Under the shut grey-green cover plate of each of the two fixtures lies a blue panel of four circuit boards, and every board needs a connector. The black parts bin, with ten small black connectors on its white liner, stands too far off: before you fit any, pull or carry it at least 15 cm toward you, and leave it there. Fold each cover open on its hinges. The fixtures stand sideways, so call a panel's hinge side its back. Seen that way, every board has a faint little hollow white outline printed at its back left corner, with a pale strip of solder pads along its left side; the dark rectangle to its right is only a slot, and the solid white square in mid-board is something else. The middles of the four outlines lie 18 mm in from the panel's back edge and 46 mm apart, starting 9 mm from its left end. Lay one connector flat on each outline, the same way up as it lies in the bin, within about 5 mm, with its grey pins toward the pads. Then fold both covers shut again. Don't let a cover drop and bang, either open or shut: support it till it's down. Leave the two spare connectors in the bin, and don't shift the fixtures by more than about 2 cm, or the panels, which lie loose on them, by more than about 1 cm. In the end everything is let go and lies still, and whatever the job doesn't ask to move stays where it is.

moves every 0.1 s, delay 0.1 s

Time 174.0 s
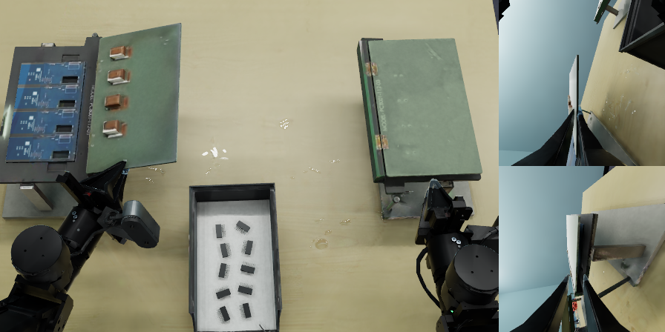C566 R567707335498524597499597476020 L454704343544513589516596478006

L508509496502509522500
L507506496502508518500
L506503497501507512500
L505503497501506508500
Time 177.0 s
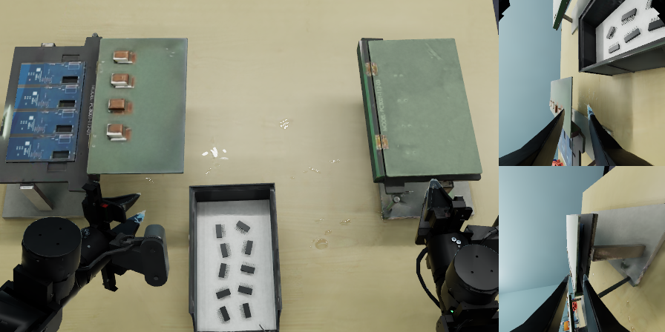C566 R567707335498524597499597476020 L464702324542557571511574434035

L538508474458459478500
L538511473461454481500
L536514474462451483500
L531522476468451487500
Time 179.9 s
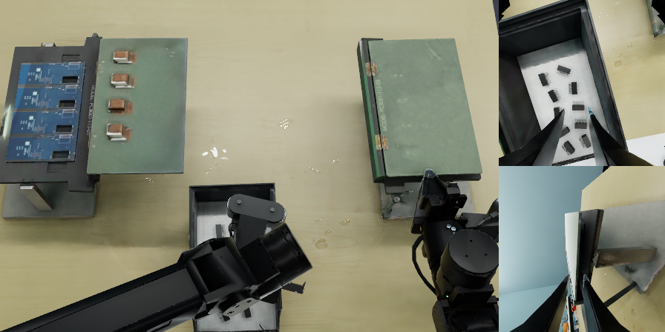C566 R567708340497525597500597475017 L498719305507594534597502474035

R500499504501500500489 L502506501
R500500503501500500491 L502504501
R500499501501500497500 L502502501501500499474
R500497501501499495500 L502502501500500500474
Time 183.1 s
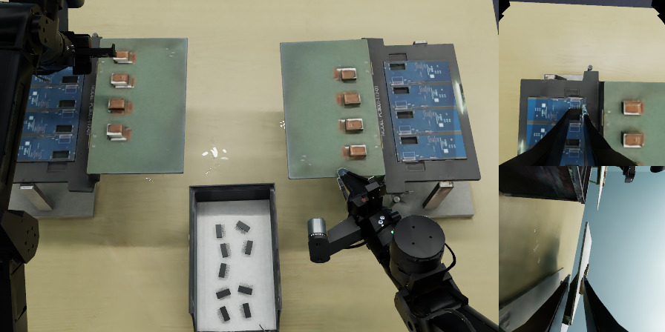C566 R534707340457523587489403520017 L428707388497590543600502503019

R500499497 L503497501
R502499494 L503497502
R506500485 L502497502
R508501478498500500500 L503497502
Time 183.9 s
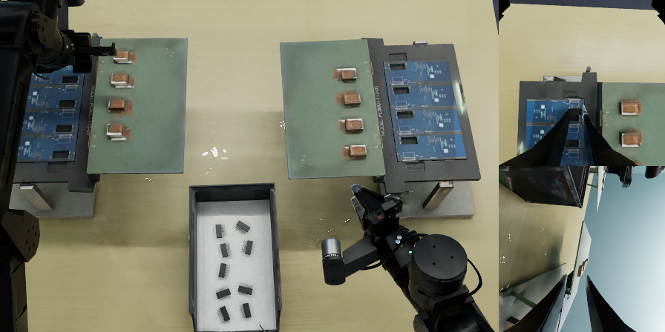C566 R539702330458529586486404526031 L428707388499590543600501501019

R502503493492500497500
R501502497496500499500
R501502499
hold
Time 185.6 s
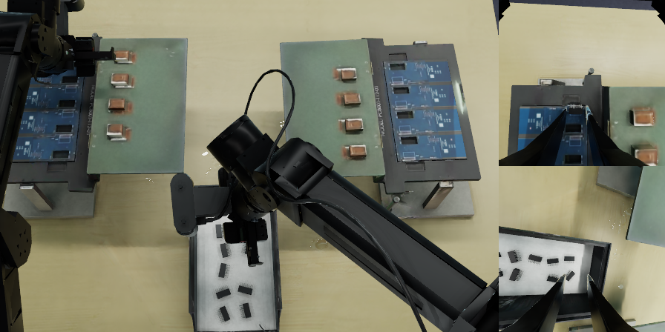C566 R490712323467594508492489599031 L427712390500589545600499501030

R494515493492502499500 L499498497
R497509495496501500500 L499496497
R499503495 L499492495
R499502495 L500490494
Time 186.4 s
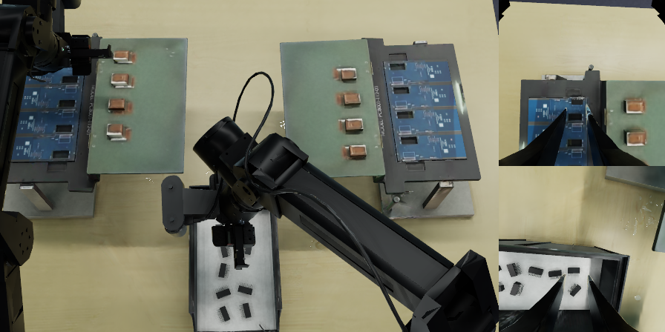C566 R488716322468595503494495600031 L427707387499590543600500501030

R500501496 L500496497
R500500497 L500498498
L500498499
L500497499
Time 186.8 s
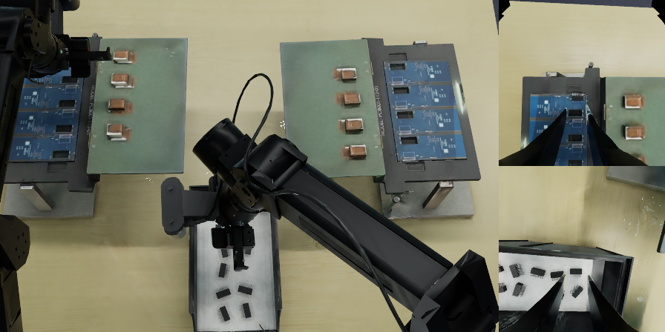C566 R488716321468595502494496600031 L427707386500590543600500501030

L500497499
L500497499
L500498499
hold
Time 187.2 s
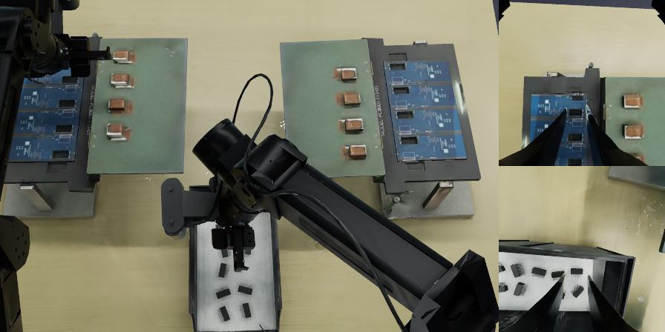C566 R488716321468595502494496600031 L427706386499590543600500501030

hold
hold
R500502501 L500500503
R501505502500499500500 L500500505500501500500
R501509503 L500503508
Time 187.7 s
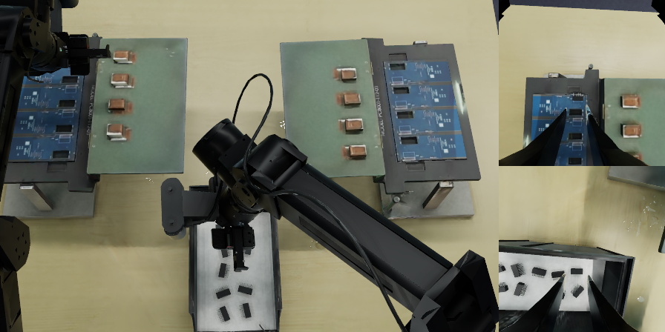C566 R488716321468595502494496600031 L427704387499589546600500502030

R501512504500498500500 L499509509498502500500
R501513504 L498515506498502500500
R501511503 L498519502498502500500
R500508502 L500515502
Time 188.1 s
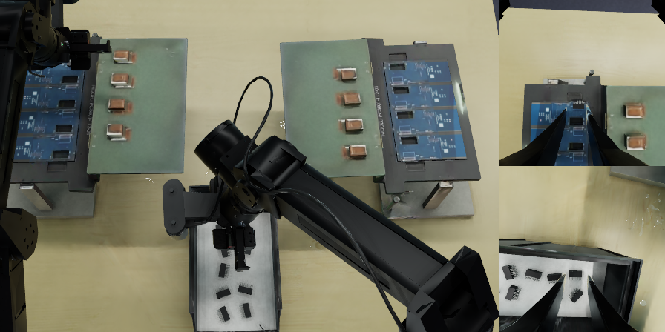C566 R488720322468595501493496600031 L426710389499590543600501501030

R500506501 L501508504
R500505501501500500479 L500503503
R501504501500500500479 L500503502
R501502502501500500489 L500503501500501499480
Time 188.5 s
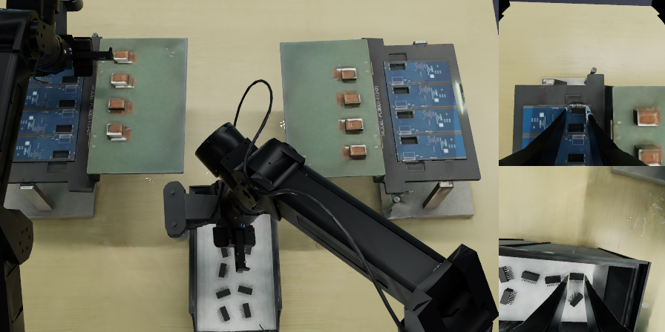C566 R488721322467594501493496600019 L426712390499590544600501500030

R501502501501500500491 L500502500499501500480
R501498501501500500491 L499502500499500500490
R501494501500500500491 L499503500499500500491
R506482505500503499490 L500503499498500500491
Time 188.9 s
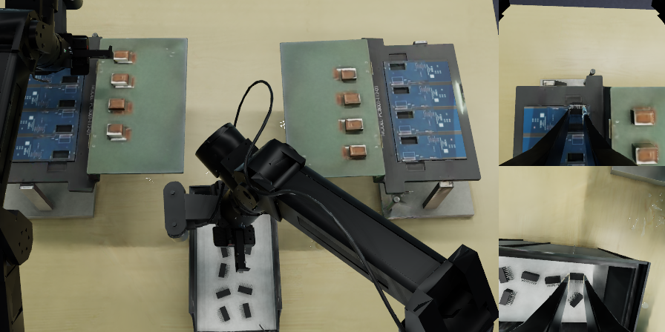C566 R488720322467594501493496600019 L426711390499589545600500500019

R511471509499506498490 L499500499499500500491
R524463518498513497490 L499498497499499499490
R535460524497520495490 L499498496500498499490
R548466533496529494490 L500500496
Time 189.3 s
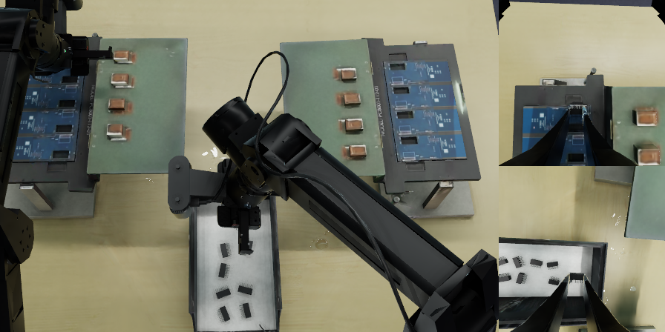C566 R496704331469595507511497599019 L426712389499590544600500501019

R556473538495534493490 L500501499
R564483544495540494490
R568489547496543495490 L501501500
R568496549497544496490 L501501500500499499514
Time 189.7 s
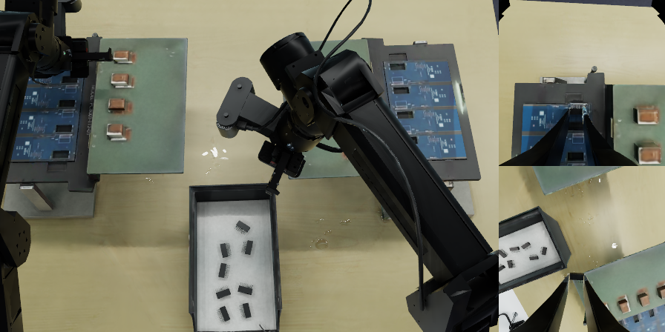C566 R517696347479597515553498585019 L426712389499590544600500501019

R568500550498544497490 L500501500499499499512
R565504548500543499490 L500500499499500500507
R564505546501542500490 L500499499
R557510541503537501490 L501494499
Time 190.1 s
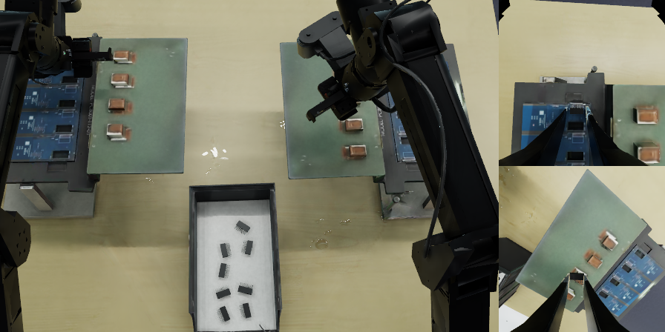C566 R544697370492596526592498539019 L426711389499590544600500502030

R550517534502533501490 L501489499
R538518530504526501490 L506483492
R532519526504521501490 L511479485
R522512519504515501490 L519480474498502500500
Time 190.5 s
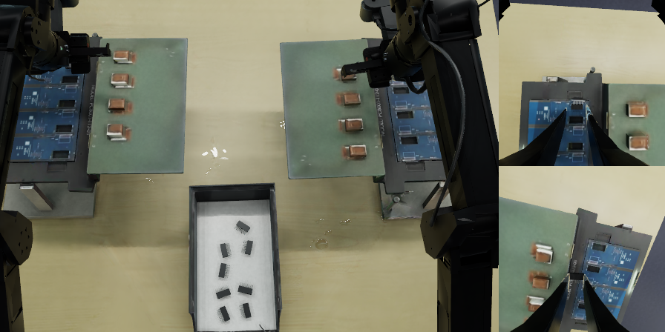C566 R558704380498595530600499508019 L428706386500591542600499501030

R515507513503510500490 L527479465499503499500
R507504506501505500490 L535486454499504500500
R504503503 L541493449499504500500
R503500502 L548495441499505499500
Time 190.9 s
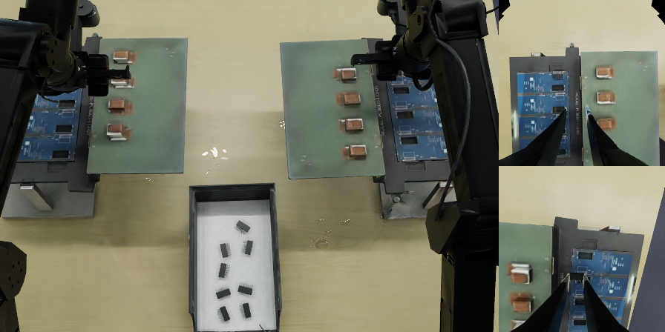C566 R560706382499595531600500502019 L443702366503592538600499495030

R503499502 L551495436499505499500
R503499502 L553495433499505499500
R503501501 L553497432499505499500
R503501500 L552499432499504499500
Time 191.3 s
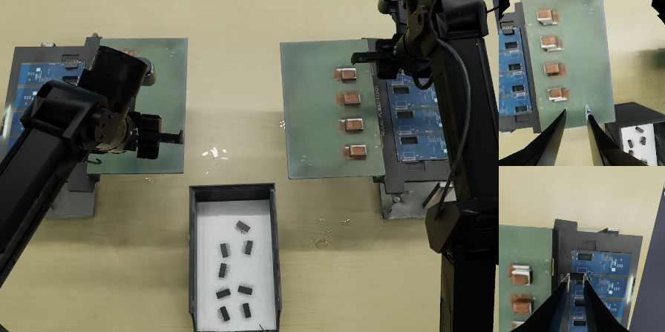C566 R560706383499595532600500502019 L463701342507593536599499486030

R502501500 L552500432498504499500
L547506435498503500500
L543512438497503500500
L537520447498502500500
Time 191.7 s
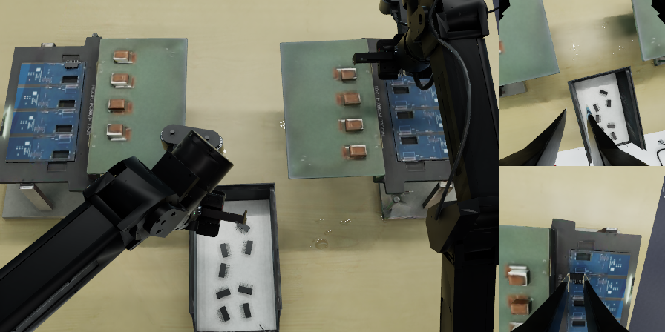C566 R560706383500595531600500501019 L484703316510594532597497477030

L533526454499501500500
L527525466500500499500
L523522474500500499500
L515516485
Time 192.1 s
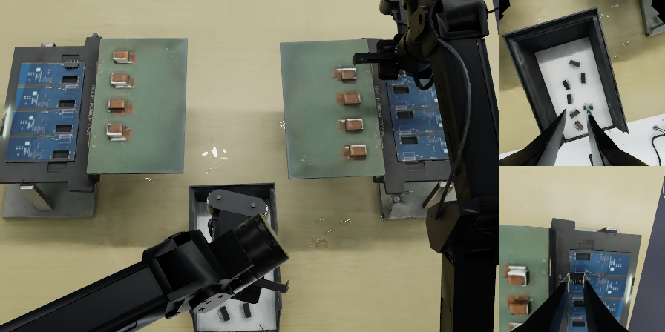C566 R560706383500595531600499501019 L495713300512595530596496473030

L510511490
L505504497
L501502501
L500501502
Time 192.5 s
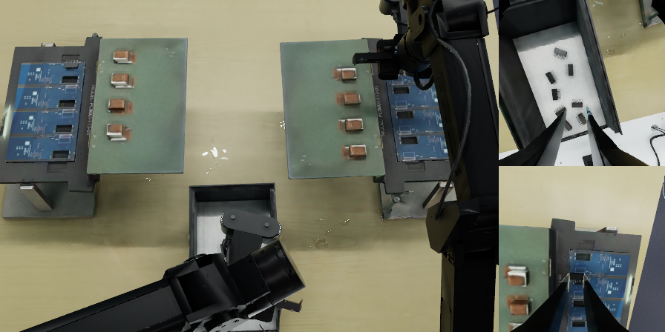C566 R560706383500595531600499501019 L498715297512595530596496474030

L499501502
L499500502
L500500502
hold
hold
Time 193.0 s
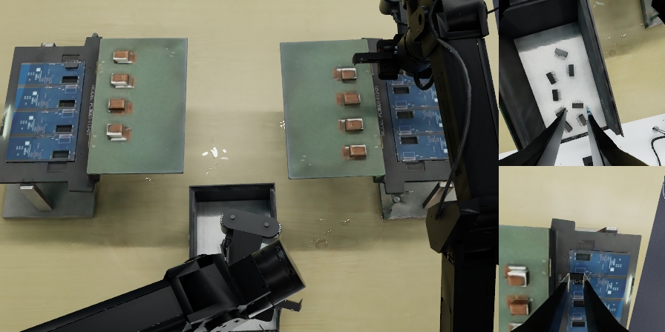C566 R560706383500595531600499501019 L498716298511595530597497474030

hold
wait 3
L500503500500500501500
L501505499501500503500
R501502500 L502509499501500504500
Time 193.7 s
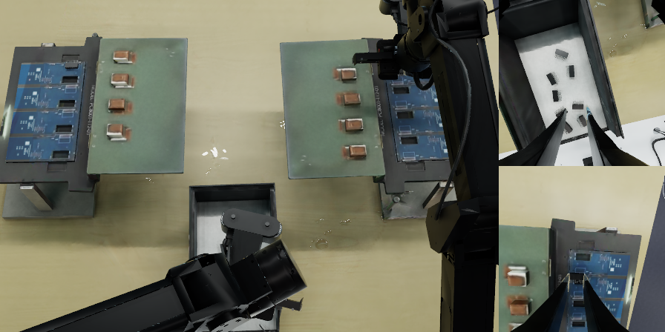C566 R560706383500595531600499501019 L498716298509595531597499475030

R503504500 L502511498501500504500
R504506501 L501510499
R504505502 L500509500
R503504502 L500507500
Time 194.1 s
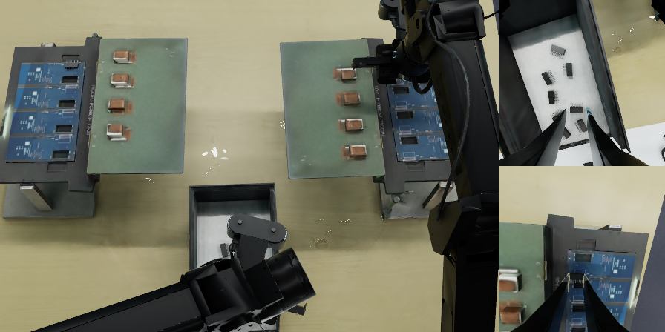C566 R561710382500595530600499501019 L498720297506595532597502474030

R502503502 L500505501
R501501501 L501502501500500499479
R501502500 L501502500500500499479
R501501500500499500514 L500502499500500500490
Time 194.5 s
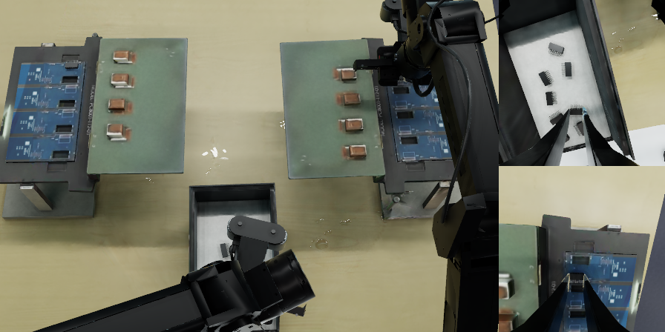C566 R562711383500595532600499501019 L498721297506595532597502474019

R501501500500499500512 L500501500500500500491
R501500499500499500507 L500496500500500500491
R501498500 L500492499
R501494500 L496479504
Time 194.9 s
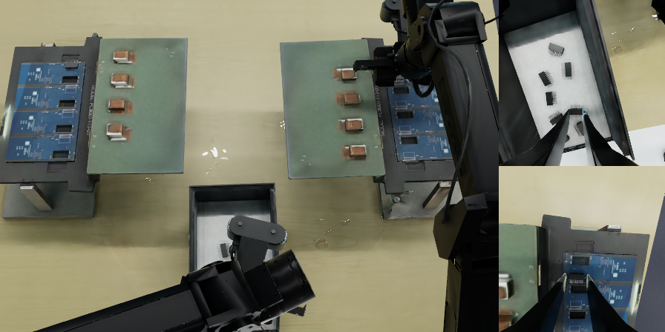C566 R562711383500595532600499501030 L498720297506595532597502474019

R500491499 L492468509
R495486493498501500500 L482461519500498500490
R490481488497502500500 L475460525
R477482477496506501500 L465468536499497501490
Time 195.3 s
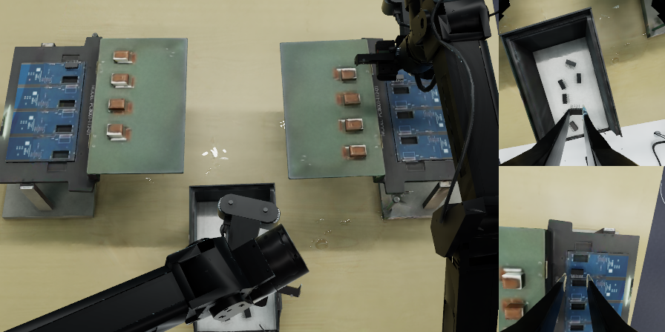C566 R559704381501595532600499499030 L492705307506594533598502479019

R469486469495509501500 L459475543499497501490
R457491459495512502500 L451485553499496501490
R450493453497515502500 L448491558499497500490
R445496451498518502500 L447495561499497500490
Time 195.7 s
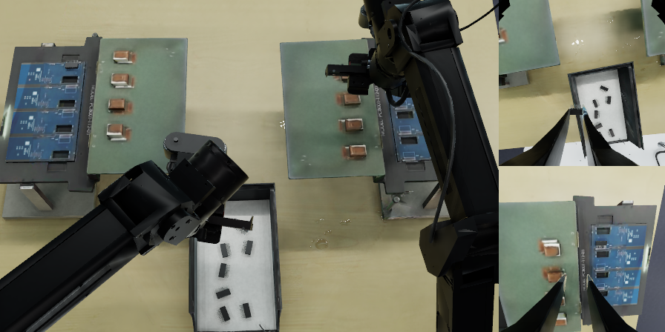C566 R545701366504597526599499488030 L474700325503595532599502487019

R443497452498519502500 L449498562499497499490
R444498450497520501500 L449500562500497499490
R445499447496521501500 L449499563500497499490
R449502448496520500500 L453499560500498499490
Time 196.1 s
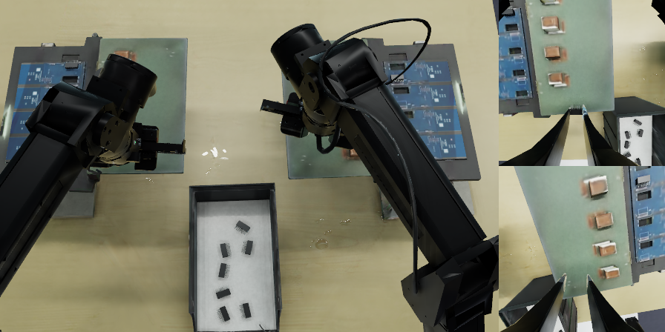C566 R521700346508597522594500467030 L452700350500595532600501495019

R453504450497520499500 L454500555500498500490
R462511458497517499500 L461503546499498500490
R468519466498515499500 L466506540499498499490
R478526476498512498500 L475511530
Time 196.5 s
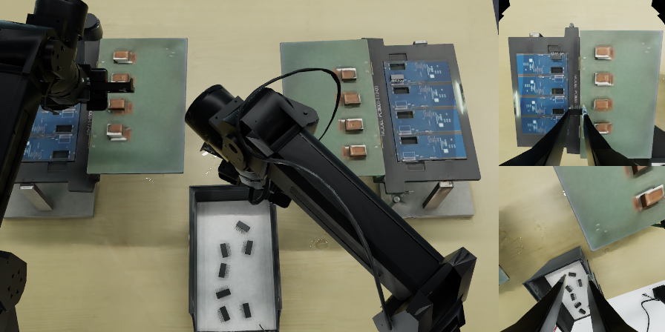C566 R503705327512598516586498448030 L433703372498595532600502502019

R483530483499509498500 L480513523499500499490
R491527491500506499500 L488509515
R496522497501503499500 L493506510
R499514501 L498501504
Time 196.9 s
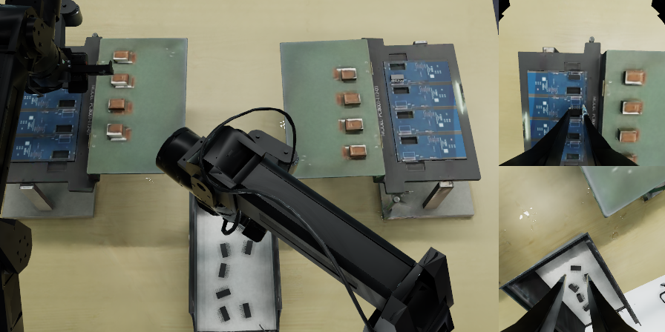C566 R499714323514598514582497443030 L427707377497595531600502503019

R501507501
R502503501 L502498500
R502500500 L502498500
R502499500 L502498500
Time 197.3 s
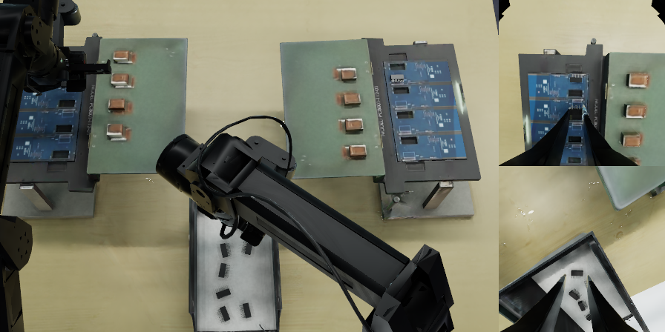C566 R499716323513598515582498443030 L427707377498595531600501502019

R503499500
R503499500
R503499500
R503499500
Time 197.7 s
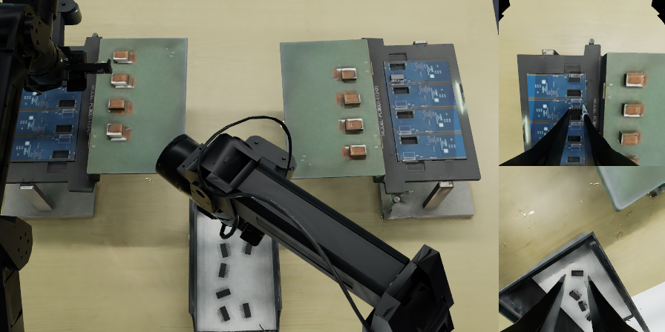C566 R499716324514598515582498443030 L428707377499595531600501502019

R502499499
hold
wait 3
R499502499 L499502500
R498504498 L498504501
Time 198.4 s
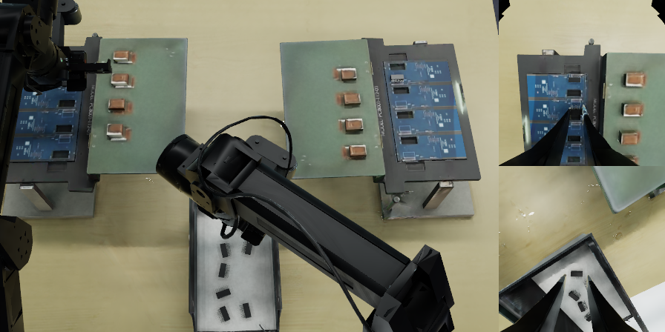C566 R499717323515598515582497443030 L427708377499595530600501502019

R496508497500499500500 L498507502
R495511497 L498508503
R496510498 L499506503
R497508500 L500503503
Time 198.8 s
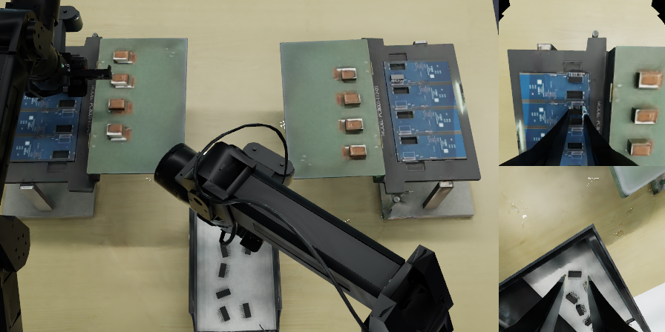C566 R499720321515598515583496444030 L427712377499596529600501502019

R497505501 L500501502
R498503502 L500502501
R498502501500500501480 L500502501501500500514
R498502501500500501480 L500501501500500500512
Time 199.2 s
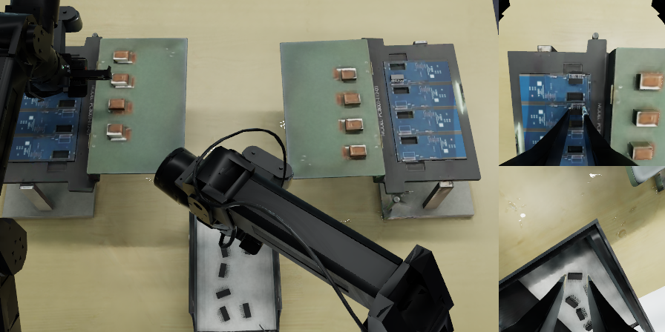C566 R498721322515598516582497444021 L426712378499595531600501502022

R499502500499500500489 L501500500500500500507
R499501500499500501491 L501499499
R499498500500499501491 L501495499
R499494500500500501491 L501491499
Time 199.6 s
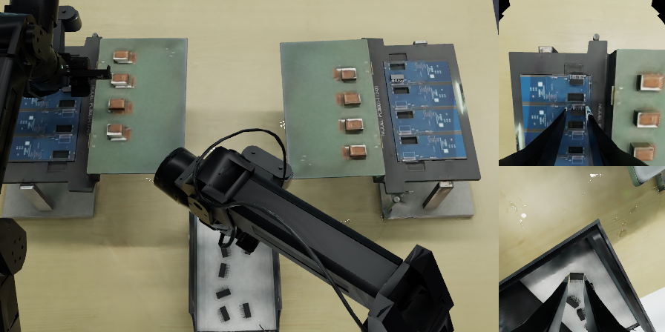C566 R498721322515598516582497444019 L426711378499595531600501502030

R500482501 L505483494
R501472502499499500490 L509478488498499500500
R511466507499497500490 L517480476497497499500
R521467511498495499490 L525486465496495499500
